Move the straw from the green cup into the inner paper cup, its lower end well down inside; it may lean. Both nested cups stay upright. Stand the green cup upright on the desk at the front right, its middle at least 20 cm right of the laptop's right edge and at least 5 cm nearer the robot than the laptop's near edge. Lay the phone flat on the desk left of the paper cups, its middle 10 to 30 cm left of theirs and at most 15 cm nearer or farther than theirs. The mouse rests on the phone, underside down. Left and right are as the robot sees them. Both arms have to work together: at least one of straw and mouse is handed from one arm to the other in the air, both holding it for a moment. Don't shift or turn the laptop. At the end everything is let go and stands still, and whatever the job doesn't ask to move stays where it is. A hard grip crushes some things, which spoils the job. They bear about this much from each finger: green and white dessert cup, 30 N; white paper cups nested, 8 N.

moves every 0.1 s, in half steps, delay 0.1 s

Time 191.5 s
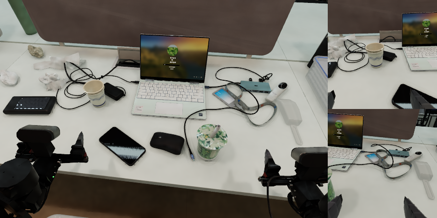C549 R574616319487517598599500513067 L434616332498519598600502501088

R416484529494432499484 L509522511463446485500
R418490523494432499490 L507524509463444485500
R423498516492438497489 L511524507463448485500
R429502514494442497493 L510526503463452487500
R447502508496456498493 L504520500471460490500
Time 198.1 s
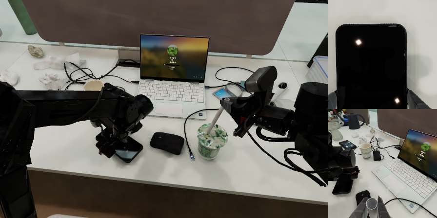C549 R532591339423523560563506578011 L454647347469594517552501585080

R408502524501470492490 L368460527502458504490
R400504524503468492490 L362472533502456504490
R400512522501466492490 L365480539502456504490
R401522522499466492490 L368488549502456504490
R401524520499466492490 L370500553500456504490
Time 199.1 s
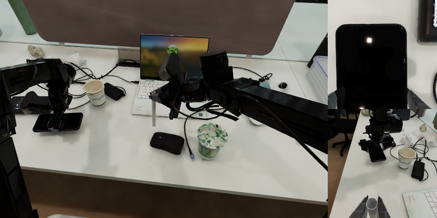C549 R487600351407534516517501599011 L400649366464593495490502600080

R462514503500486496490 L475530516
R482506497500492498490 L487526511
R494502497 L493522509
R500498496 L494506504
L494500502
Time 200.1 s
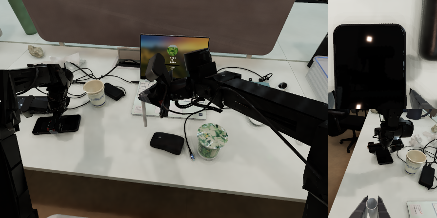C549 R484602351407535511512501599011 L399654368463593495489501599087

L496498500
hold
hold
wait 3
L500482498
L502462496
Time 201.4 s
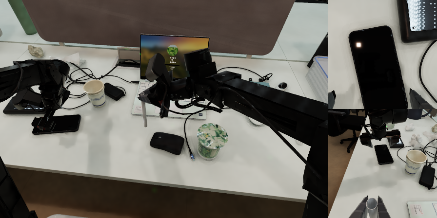C549 R484602351407535511512501599011 L408637362462588527527484595085

L575452504543580510493
L579450506545580510492
L581448503545580510500
L584448501543582510494
L586448499543582512500
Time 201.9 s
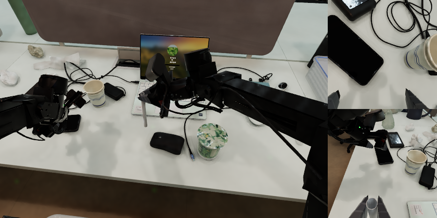C549 R484602351407535511512501599011 L425627359486570570577464553074

L590452495545582512494
L592452492545582512495
L595450488547584512490
L599450484547584510492
L600454478547584510488
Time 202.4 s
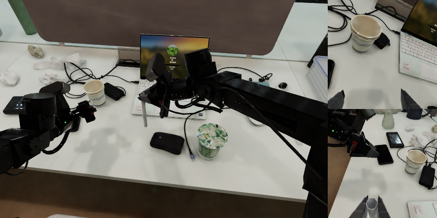C549 R484602351407535511512501599011 L444619355530546583593465486060

L600456474547584512491
L602458469549584512487
L603460465549584510491
L599464464545580510489
L593464462543576508493
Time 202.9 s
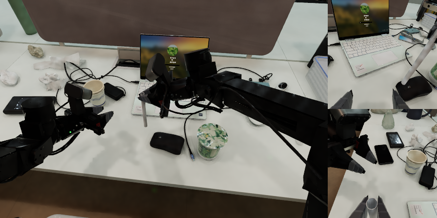C549 R484602351407535511512501599011 L463614349570529565571483431043

L570466470537560507493
L552474476530546504500
L531482483518526501500
L515486489510514499500
L509486493508508497500
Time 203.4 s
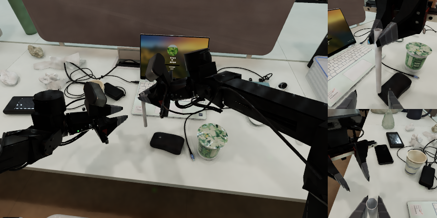C549 R484602351407535511512501599011 L473611346585524548549498413036

L507488493506508498500
L507488493506506498500
L507490493506506498500
L504492496504504498500
L502494498
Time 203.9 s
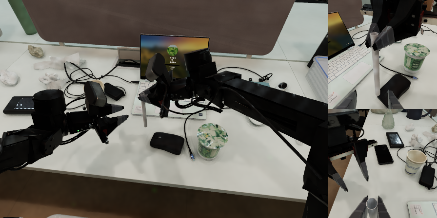C549 R484602351407535511512501599011 L474610345586522546547500412036

hold
hold
hold
L513500507
L525500512
L538502525500498500492
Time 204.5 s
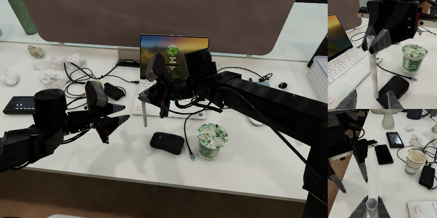C549 R484602351407535511512501599011 L478610346587521544545501411034

L545504532500496500492
L541504531500496500495
L534502527
L532502523
L530504524
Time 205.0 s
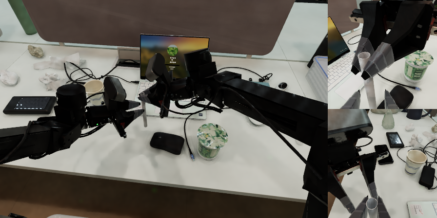C549 R484602351407535511512501599011 L487610351587521544545501411028

L515504515
L501502508
L496500504498496500472
L496502504498496500472
L498502502498498500485
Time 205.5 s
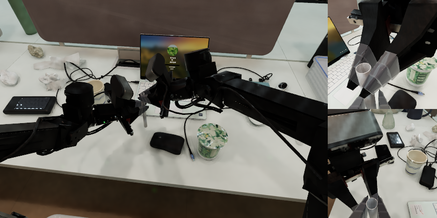C549 R484602351407535510512501599011 L489611352587521545546501411011

L498502502498498500489
L498502500498498500490
L498502500498498500490
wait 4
R500500502500500500520
R500500502500500500520
R500500500500500500515
hold
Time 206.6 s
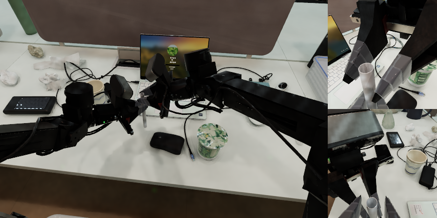C549 R484602351407535511512501599029 L488611352586522546547500412011

hold
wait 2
R516498497500500500507 L486500499
R534496495500500500507 L472500500
R567502484498504500516 L451496510498490502490
R590512474498508498512 L437492519494478504490
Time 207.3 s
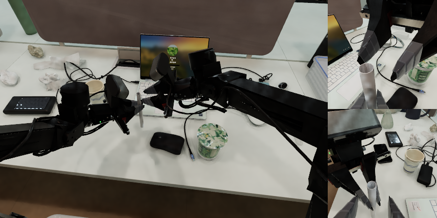C549 R490601350407535513514501599041 L483611353585522548549499413011

R603528461498522498526 L432488532489462509490
R606540453498532498520 L433490542483450511490
R606542453500538496528 L434486550481442512490
R609540457500540496519 L432486552481440510490
R613538457500540496514 L432486550483440509490
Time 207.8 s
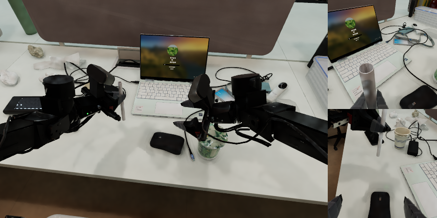C549 R519610338415538537541501591083 L466606363556536575581496441011

R615536456498540496506 L434488546483440509490
R617532454498540496500 L432486546481440512490
R616530452496538496500 L432486546481440512490
R603542455494536497500 L435492539483444509490
R585554457494532497500 L441494533485450509490
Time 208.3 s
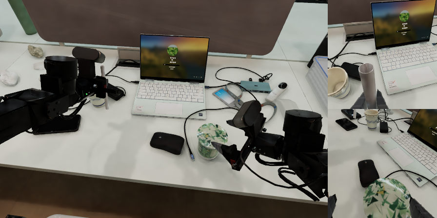C549 R546617327433540562568500574087 L452602373516549586598499482011

R548558472494520497500 L456494526489462507490
R519554488496512498500 L465496519490470505490
R506532498498506498500 L481500510494482502490
R502514500 L490500505498492502490
R500504500 L496500502
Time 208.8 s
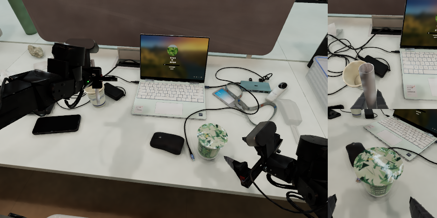C549 R551624324438542566573500568087 L447602376501554584600501498011

R500506500 L498498504
R500506500
R500506500 L498498502
R500506498 L498498502
R500504500
hold
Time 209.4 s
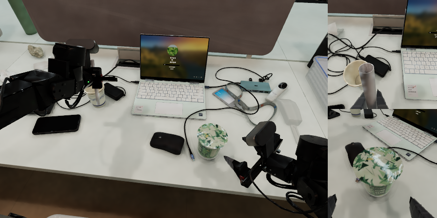C549 R551625324438543566573500568087 L447602376501554584600502498011

hold
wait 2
R497514506 L492498519500500500504
R491528513 L483498536
R484546523 L467500567
R479554532 L459500588
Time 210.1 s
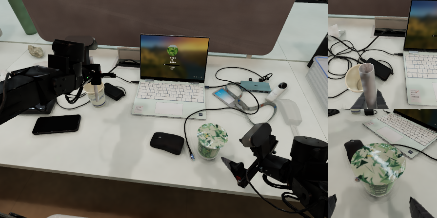C549 R549631326438544565573502569087 L444601383499554584600501500011

R475544536 L452502604
R473528540506502501500 L453502608
R471516543506502501500 L466532579
R470508545 L480562546
R471502541 L496582518
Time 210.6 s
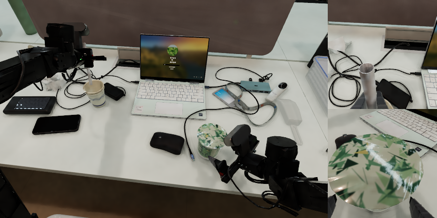C549 R541640335438543565573501569087 L433609405499554584600502500011

R473504536 L502586504
R486500521 L502568500
R497498508 L502552500
R500498504502500500494 L502536502
R500498502502500500494 L502536500
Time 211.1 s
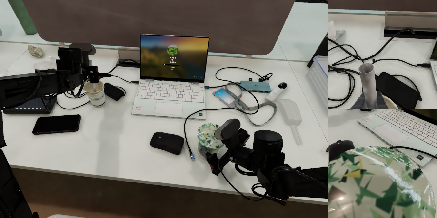C549 R538641338438543566573501568083 L433624405500554584600502499011

R500498502500500500488 L502520500
R500498502500500500488 L500508500
R500498500500500500488
R500498500500500500488
R500498500500500500488 L502502498
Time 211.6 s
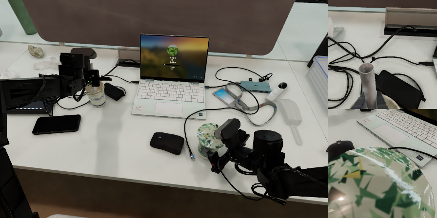C549 R538641339438543566573501568074 L433626405500554584600501499011

R500498500500500500488 L502504498
R500498500500500500494 L502502498
R500500500500500500494
R500500502502500500494
R500498500502500500504
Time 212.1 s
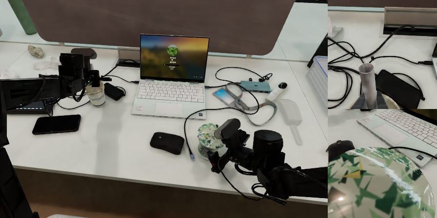C549 R538641338438543566573501568074 L433626405500554584600501499011

R506480501 L500500498500500498521
R512462501 L500500498500500498521
R550458500500514500500 L500498500500500500514
R584466495500526500500
R618486492498538500500 L500492480500498498505
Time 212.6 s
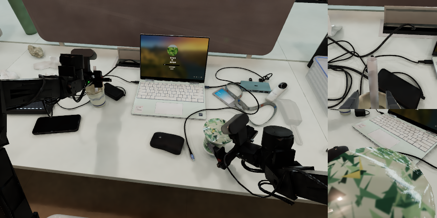C549 R550633339447542574581500558074 L433626404501554584600501498032

R632498493496544500500 L501488462498496498505
R638502493498548502500 L508480425494492497513
R638502493500548502500 L514478399490488495510
R634502495500548502500 L549496394479474486518
R630500497502546500500 L578514401466460479514
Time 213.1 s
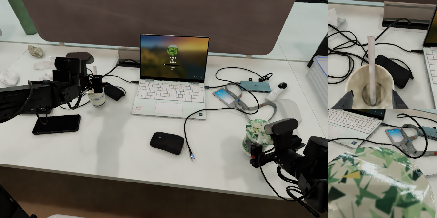C549 R584634337480543588598501521074 L441621386497561579600495508054

R606506497502536500500 L603538409456452476518
R584510499502528500500 L604542417454446474511
R552520502502514500500 L604546421452440474516
R534528503504506500500 L602550419450440474511
R514526503 L600548418450440476507
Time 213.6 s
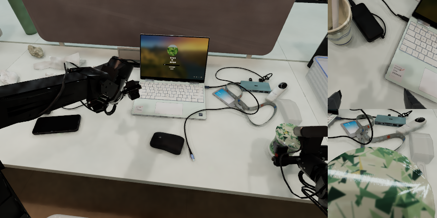C549 R599639336496544589600502504074 L468628370489583554589483543078

R502518504 L602544417450440476500
R496502504 L602542417450440474500
L601540415450440474500
R498502498498498500514 L596536420452444478500
R498502498498498500514 L592534424452448480500
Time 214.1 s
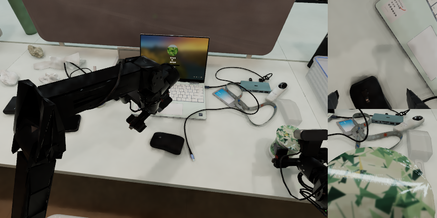C549 R600641337496542590600501504078 L495636355496599517558489581079

R498502498500498500509 L567528440463460487500
L544520452471470492500
L516510471484482497500
L499506484490490503500
L491506493494496504500
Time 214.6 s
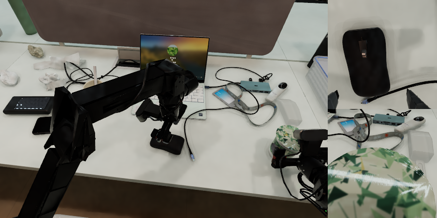C549 R599641337495542591600501505087 L507639347505600500540498592079

L491504493494498504500
L489506493494500504500
L489506493497500506500
L493504493
L496504494
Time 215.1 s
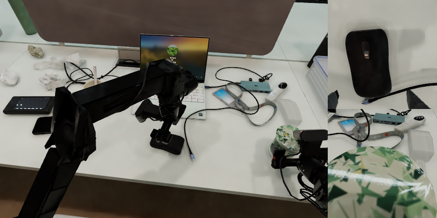C549 R599641337495542590600501505087 L506640347503600498540500592079

L496502498
hold
hold
hold
hold
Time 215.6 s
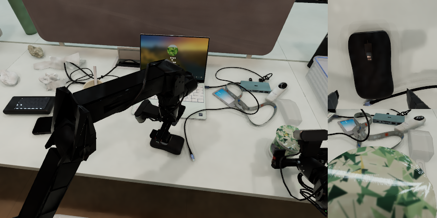C549 R599641336495542591600501505087 L506641346502600498539502592079

R501496482 L496518500500492500500
R501492464 L490536501500486500500
R501476438 L494546502502488498500
R499466420 L503542508504492496500
R496454426 L507536507503496494500
R493450440494498504500 L506532505
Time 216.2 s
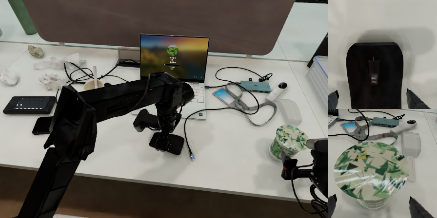C549 R601632323497540592600499504087 L504651345501600497533503594079

R493458458494498504500 L504516504
R491472469494498504500 L506500505
R493490483494498504500 L504496504502500498460
R496496494 L504498502500500498460
L504498502500500498460
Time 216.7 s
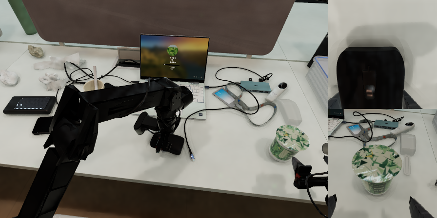C549 R600626317496542590600501504087 L504653346502600498533502594062

L504498500500500498460
L504498500500500498460
L502498500500500498460
hold
hold
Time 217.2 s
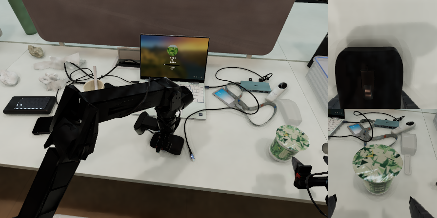C549 R600626317495543590600501505087 L504653346502600498533502594062

hold
hold
L496480500
L490464503
L454446508502496500490
L425438510502492500490
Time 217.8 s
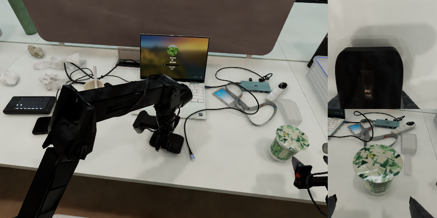C549 R600626317495543590600501505087 L502648346503600497532501595062

L389456513500488502490
L370478511500486502490
L364488511500486502490
L367486517502486500490
L369488521504488500490
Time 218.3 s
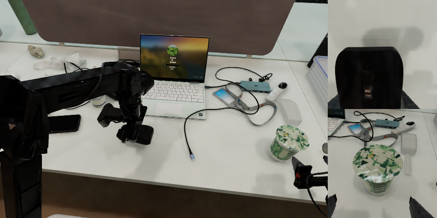C549 R600626317495543590600501505087 L471642349503600497518503598062

L369490521502488500490
L369494523502488500490
L370496525502490500490
L370500529500490502490
L370500533500490502490
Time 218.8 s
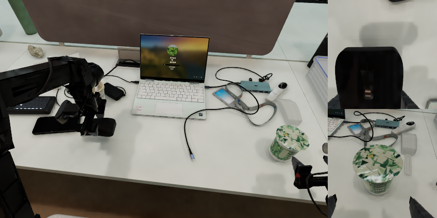C549 R600626317495543590600501505087 L436640356504600499502501600062

L373504537500490502490
L372508535498490500490
L382510532498492500490
L392508529498492500490
L420514523
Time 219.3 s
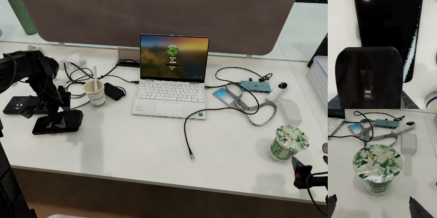C549 R600626317495543590600501505087 L407642365504600500491501600062

L439522519498498500490
L463532511
L477538510
L489534507
L496530504
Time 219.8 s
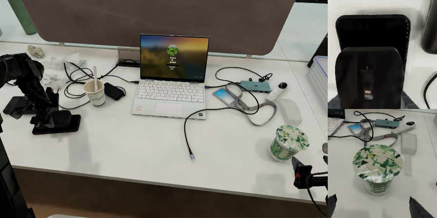C549 R600626317495543590600501505087 L400649367504600499490502599062

L498516502
L498504502
L498502502500502502520
L500502500500502502520
L500502500500502502517
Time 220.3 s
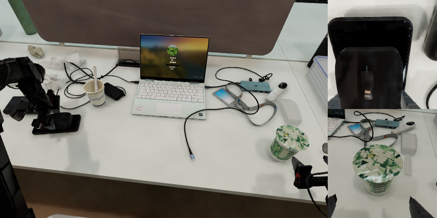C549 R600626317495543590600501505087 L400650367504600499490501600079

hold
hold
hold
hold
hold
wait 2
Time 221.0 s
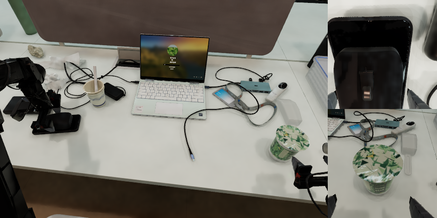C549 R600626317495543590600501505087 L400650367503600499491502600081

hold
L500486500
L500472500
L502442496500502504500
L503422490499504508500
L510414471498514524500
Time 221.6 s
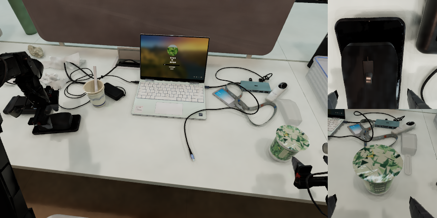C549 R600626317495543590600501505087 L399641367501600500492500600081

L516416456499522540500
L518428454498524544505
L511440461499522542505
L503460468499516532500
L500470478498512524500
